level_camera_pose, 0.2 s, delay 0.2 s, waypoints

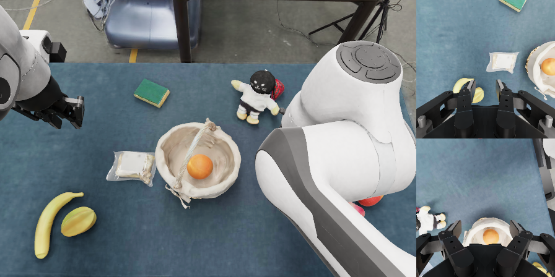R 149 581 215, -7 100 3, -41 0 -91, 79. L -308 553 286, 0 100 0, 100 0 1, 35. Camera 859, 0 91 41, 100 1 0
R537645304493600503459500409079 L423638322500600500600500501035

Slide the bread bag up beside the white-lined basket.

R554640304499600501461501408079 L423638322499600499600501500036
